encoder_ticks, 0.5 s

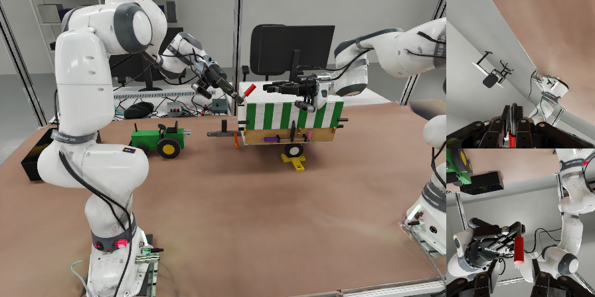R joints -46 -41 77 -141 135 89 69, 351 2 407, -3 100 0, -99 -3 14, 44. L joints -11 16 -16 -102 -52 80 -93, 344 109 371, -76 -52 -39, 64 -48 -60, 10. Camera -546 287 723, 84 -11 -53, -13 -99 1
1529,1578,2923,444,3588,3066,2828,44,1919,2226,1863,891,1454,2953,984,10

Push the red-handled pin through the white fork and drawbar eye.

1500,1578,3004,515,3633,3128,2830,44,1919,2226,1863,891,1454,2953,984,0
